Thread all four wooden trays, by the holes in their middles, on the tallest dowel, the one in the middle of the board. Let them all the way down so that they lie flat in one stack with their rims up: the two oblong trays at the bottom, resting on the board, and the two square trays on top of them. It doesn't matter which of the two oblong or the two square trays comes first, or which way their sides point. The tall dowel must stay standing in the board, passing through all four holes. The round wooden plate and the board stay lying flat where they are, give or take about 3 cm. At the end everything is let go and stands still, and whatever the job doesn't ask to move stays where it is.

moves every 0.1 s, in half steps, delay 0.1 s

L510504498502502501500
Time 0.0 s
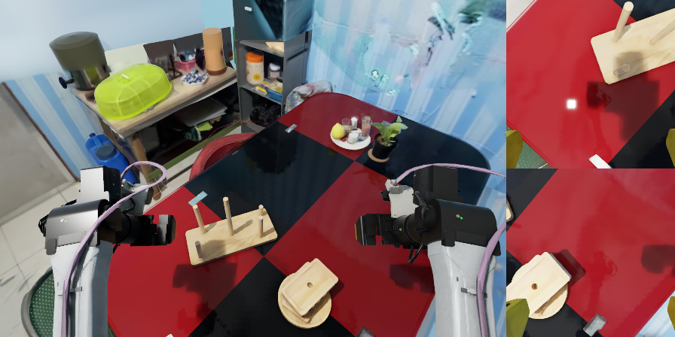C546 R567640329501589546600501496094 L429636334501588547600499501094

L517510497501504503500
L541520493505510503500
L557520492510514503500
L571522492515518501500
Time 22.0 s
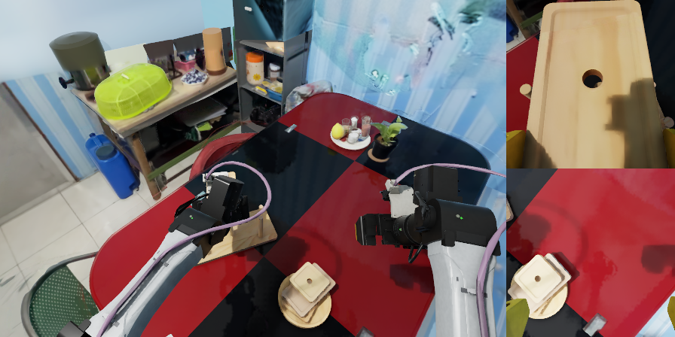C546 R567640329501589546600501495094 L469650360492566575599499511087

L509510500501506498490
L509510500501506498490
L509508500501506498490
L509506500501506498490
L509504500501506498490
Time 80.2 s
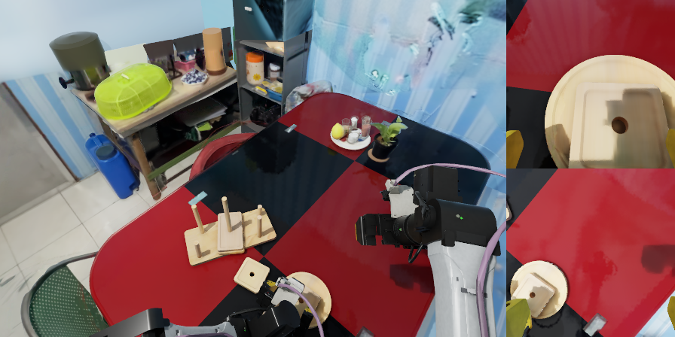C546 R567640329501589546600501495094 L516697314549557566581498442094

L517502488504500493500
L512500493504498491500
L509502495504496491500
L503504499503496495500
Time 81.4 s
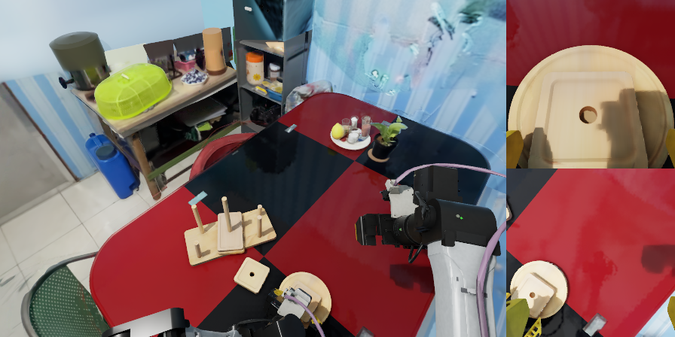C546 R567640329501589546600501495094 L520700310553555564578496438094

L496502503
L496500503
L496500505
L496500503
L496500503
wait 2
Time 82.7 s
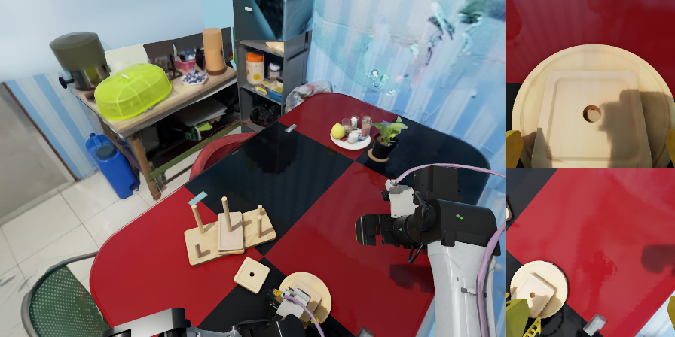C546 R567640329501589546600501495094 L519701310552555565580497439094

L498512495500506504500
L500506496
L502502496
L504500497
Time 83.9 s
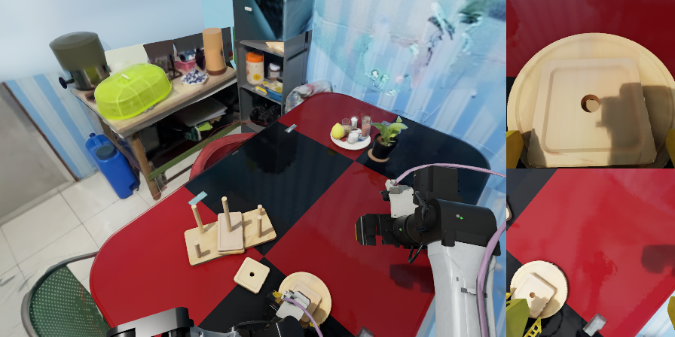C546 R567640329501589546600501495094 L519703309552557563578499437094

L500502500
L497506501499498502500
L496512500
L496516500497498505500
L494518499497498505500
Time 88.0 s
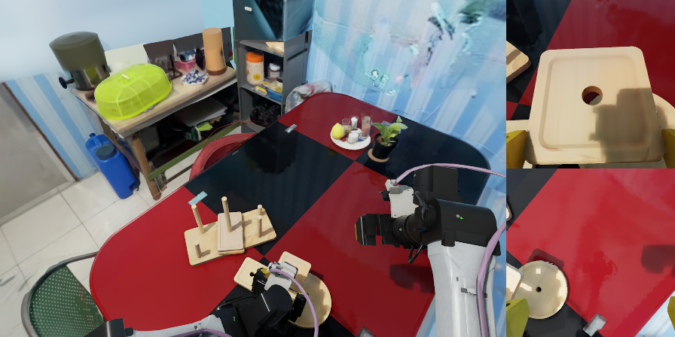C546 R567640329501589546600501495094 L510682323545553572586496449085

L427416553492484512490
L425414552492484512490
L426412551491482509490
L427412553495480506490
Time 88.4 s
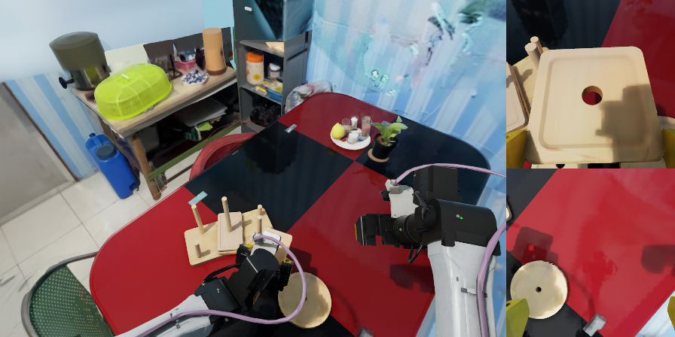C546 R567640329501589546600501495094 L498666336531556577593499463085

L427412553496480505490
L424422559496476503490
L423430562497474501490
L428454560497474501490
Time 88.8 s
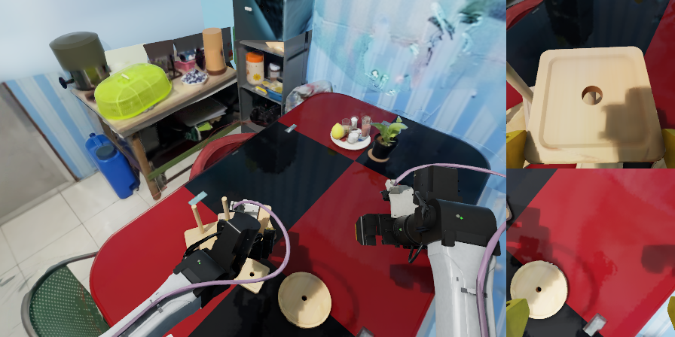C546 R567640329501589546600501495094 L487652347520556581597499477085

L435472555497474501490
L446482547498478499490
L453490541501480498490
L458492535504482497490
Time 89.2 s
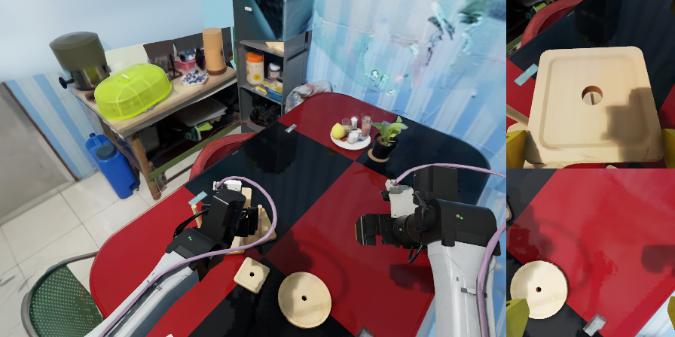C546 R567640329501589546600501495094 L477648356507557582600500492085

L465492530506484496490
L474488525507486495490
L482488522511490492490
L488488521513492491490
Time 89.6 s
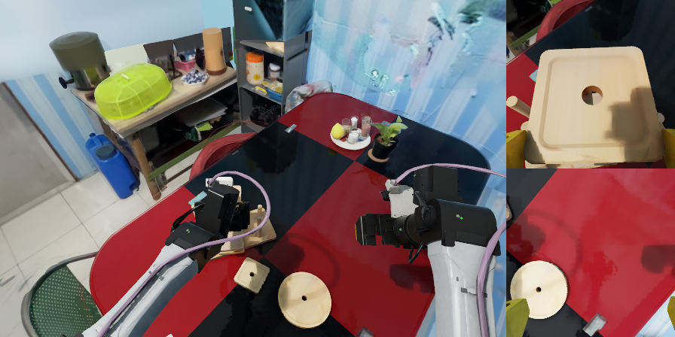C546 R567640329501589546600501495094 L471651360500559581600501500085

L491488518513492491490
L494498513510494494490
L495502511506496496490
L495506511504496497490
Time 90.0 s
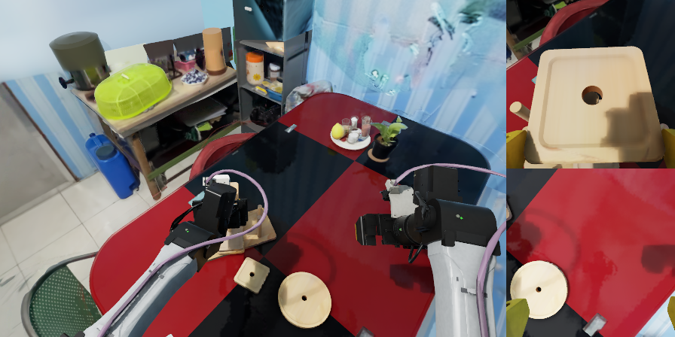C546 R567640329501589546600501495094 L470650362498557582600499502085

L496506509
L496508507
L496506507504496497490
L496502507
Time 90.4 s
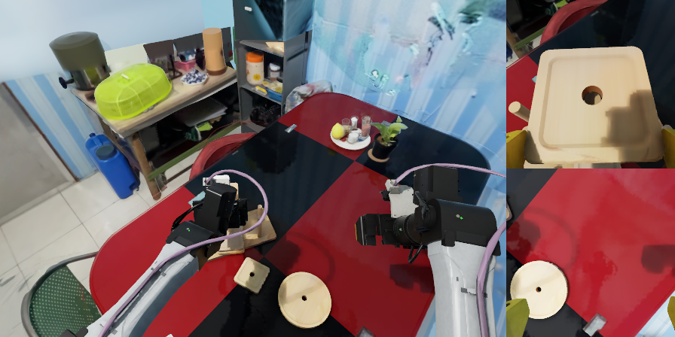C546 R567640329501589546600501495094 L469652363498557582600500503085

L496500507
L496496505504498497490
L496494505504498495490
L498494504504498495490
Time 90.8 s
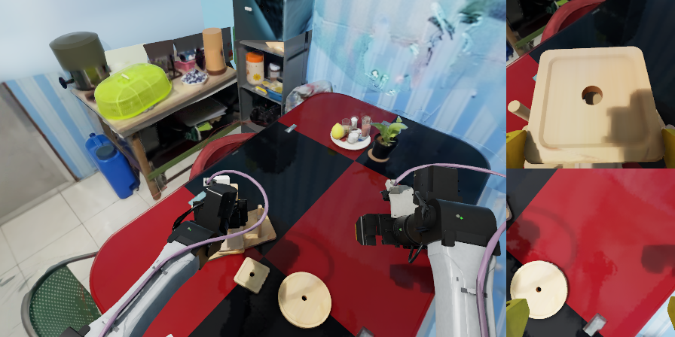C546 R567640329501589546600501495094 L469653363497558582600501503085

L498494504504498495490
L501494503
L499496502
hold
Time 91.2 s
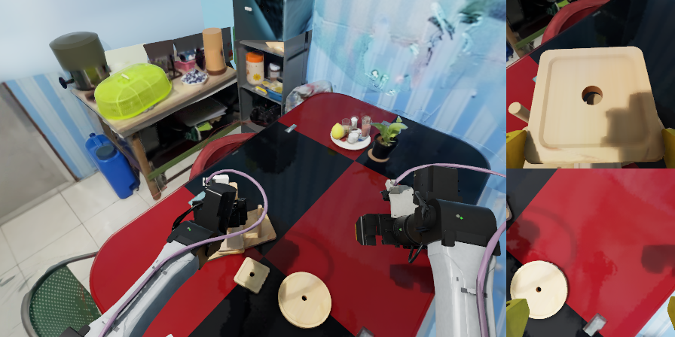C546 R567640329501589546600501495094 L469652364497557582600499504085

hold
hold
L501496498
L501496498
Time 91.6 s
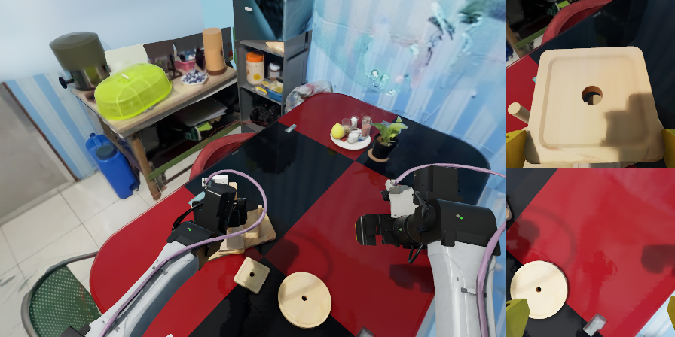C546 R567640329501589546600501495094 L469652364497557582600499505085

L503500499
L503502499499502502490
L503502499
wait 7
L503504499
L503504499497500501490
L502504501
L500504500
L500504500
L500504500
L500504500
L499504502
L499504502
hold
hold
hold
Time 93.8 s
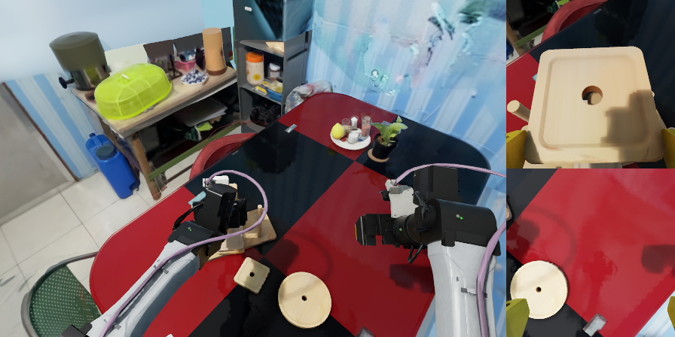C546 R567640329501589546600501495094 L469654364496558582600500505085

L502494501
L502496501
hold
L500502500
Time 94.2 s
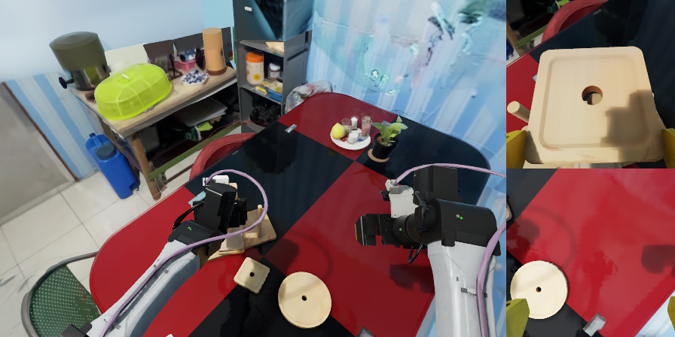C546 R567640329501589546600501495094 L469653364496558582600499505085

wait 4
L502506501
L504510502497498501490
L505516503
L505518504496500503490
L505514503
L504512502496500503490
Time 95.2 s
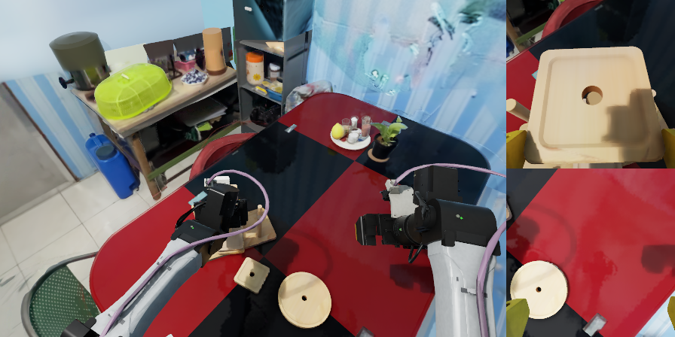C546 R567640329501589546600501495094 L469655364495559581600500506085

L504512502
L504514502
L504514500
L505514498
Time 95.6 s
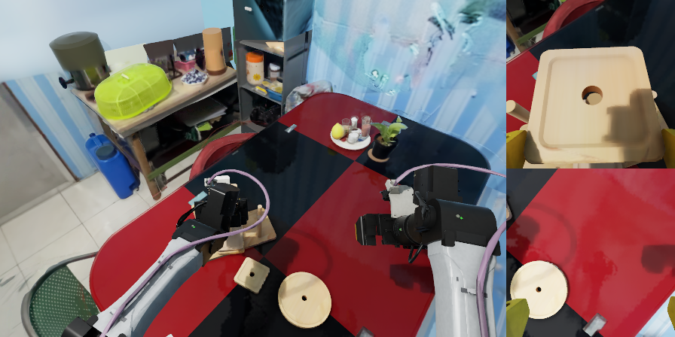C546 R567640329501589546600501495094 L469655365495559581600500506085

L504514497
L504514497495502502490
L504514497495502502490
L504514497495502502490
L504514497
L503514495495502502490
L503514495495502502490
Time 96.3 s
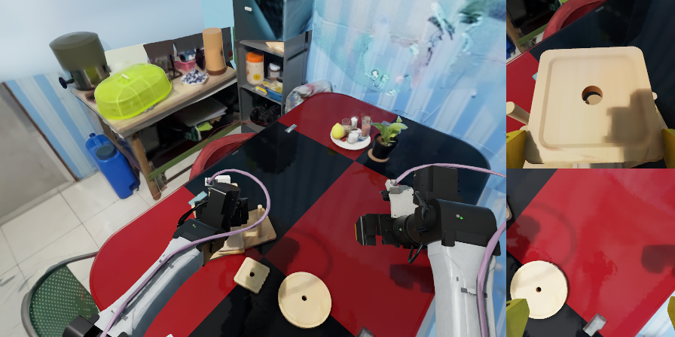C546 R567640329501589546600501495094 L469655365495558581600500506085

L501514494495502502490
L500514496
L500512496
L500512496
L500512496
L500512496
L500512496
L500512496
L500512496
L498512495
L498512495
L500510496
L500510496
L497510496
L503492504503502499490
L506472510512502495490
L508462515514502494490
L507450517518502491490
L507444512518502491490
L506436510517502493490
L506438510517500493490
L505438512518500491490
L505438513520500492490
L505438513520500492490
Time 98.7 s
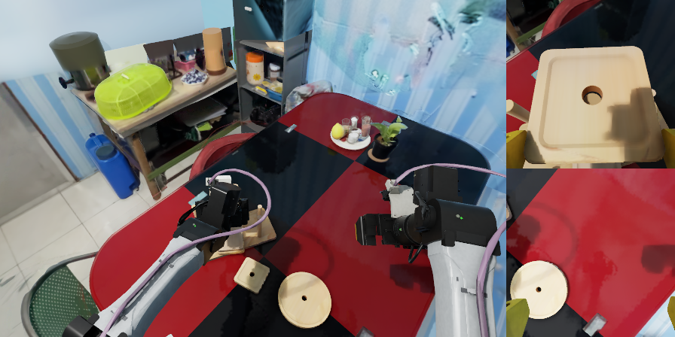C546 R567640329501589546600501495094 L470655365495560580600501506085

L504438515520500492490
L504438515521498490490
L504430520525498490490
L505434518522498491490
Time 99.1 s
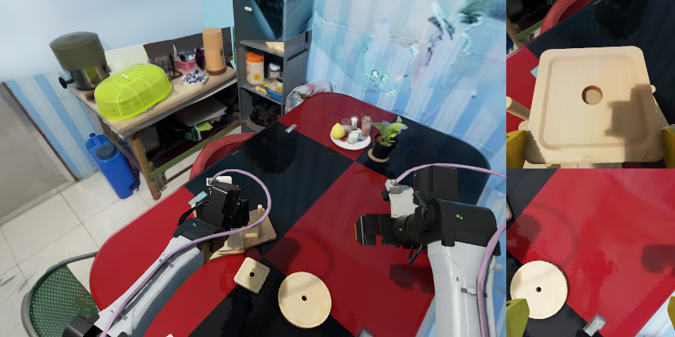C546 R567640329501589546600501495094 L470655364496561579600501505085

L504442515522498491490
L501454512519498494490
L498466508513498495490
L498480504508498497490
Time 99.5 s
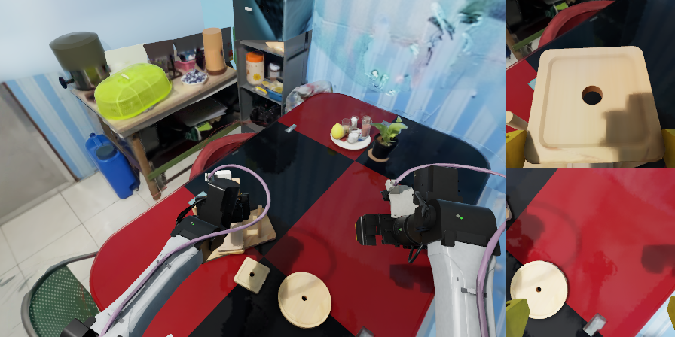C546 R567640329501589546600501495094 L471650366498555583600497505085

L496492503
L496498500
L496500500
L496502500
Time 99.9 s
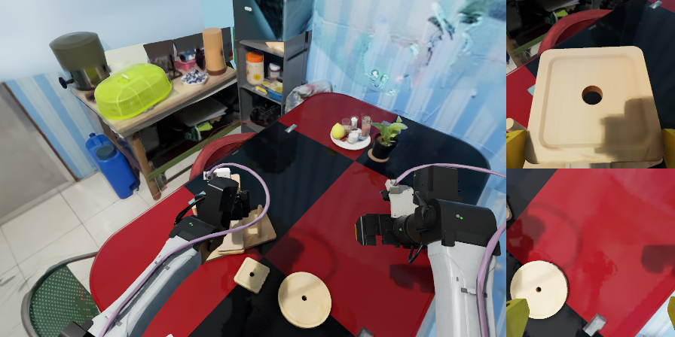C546 R567640329501589546600501495094 L471648367498553585600496505085

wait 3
L495504487
L491504478
L487508471496500503490
L488518474494500504490
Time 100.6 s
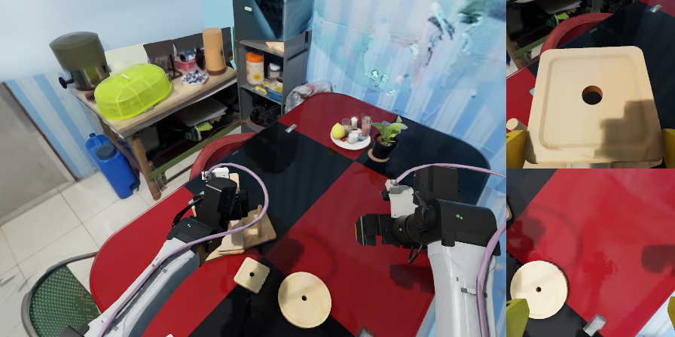C546 R567640329501589546600501495094 L470646366498551586600495505085

L493530483491500505490
L496542489488500507490
L499548493486500506490
L500548496486500506490
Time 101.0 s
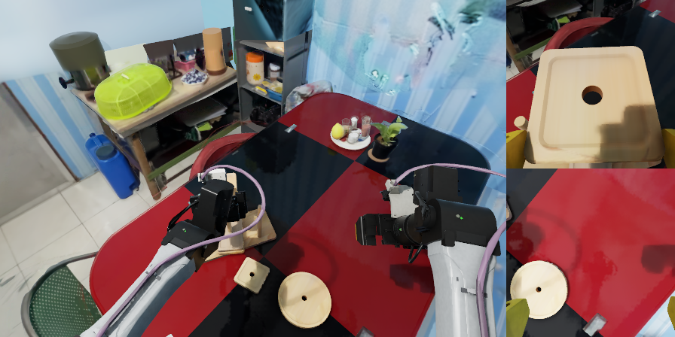C546 R567640329501589546600501495094 L469644364498550587600495506085

L502550496485502508490
L502554496483502507490
L502556496483502507490
L503560499483502507490
L503558499483502507490
L503556499483502507490
L502552496485502508490
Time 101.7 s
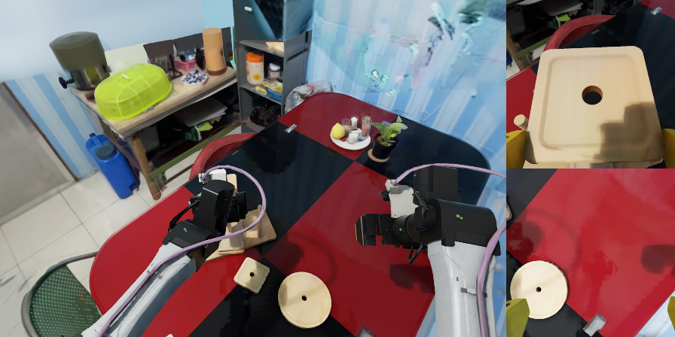C546 R567640329501589546600501495094 L469645364498551586600495506085

L502550496486502506490
L502548496486500506490
L502548496486500506490
L502542496487500505490
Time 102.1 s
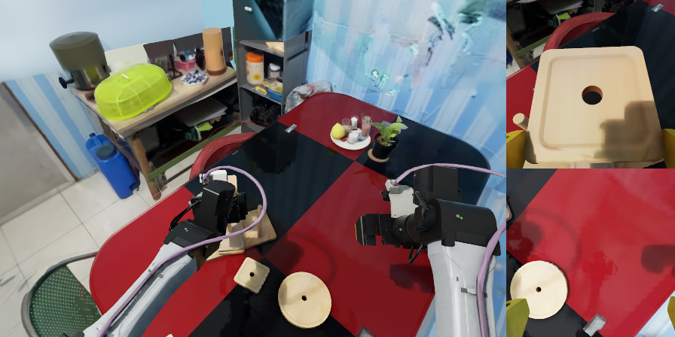C546 R567640329501589546600501495094 L469647364497552585600496506085

L500530496491500505490
L502514496
hold
hold
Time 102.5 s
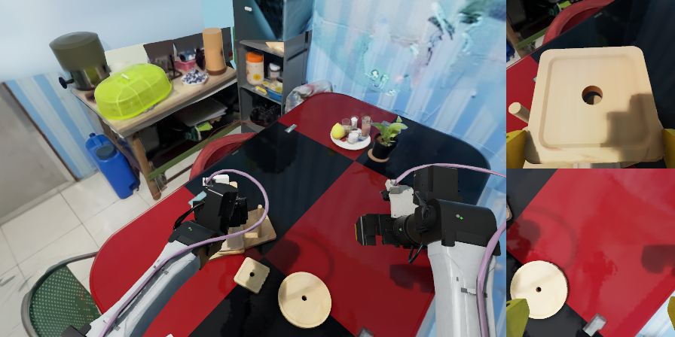C546 R567640329501589546600501495094 L469652364496556582600499505085

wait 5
L497502501
L497506501498500499490
L497506501
hold
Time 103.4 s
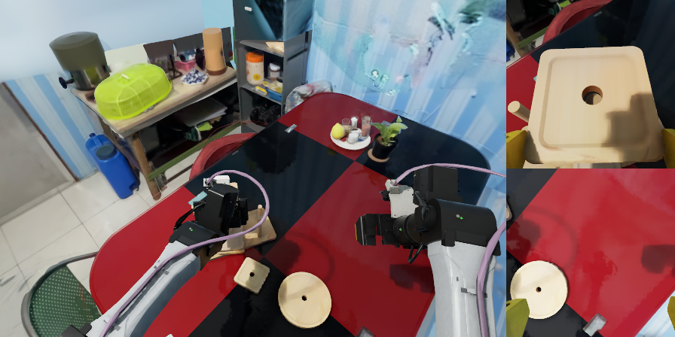C546 R567640329501589546600501495094 L469652363496557582600500505085

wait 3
L499504502
L502504501
hold
hold
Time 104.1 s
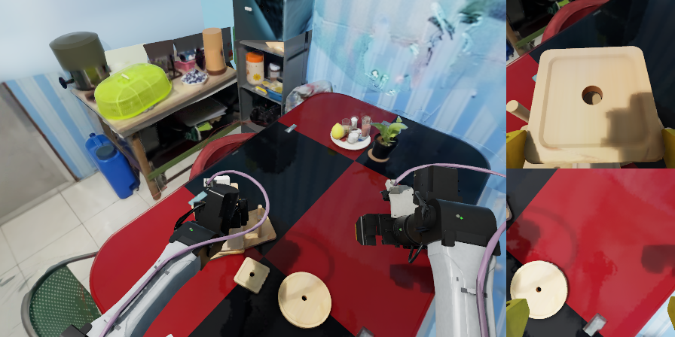C546 R567640329501589546600501495094 L469653363496557582600499505085

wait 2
L498504504500500500490
L499508506497500501490
L499512506
L501514507496500503490
L499510506
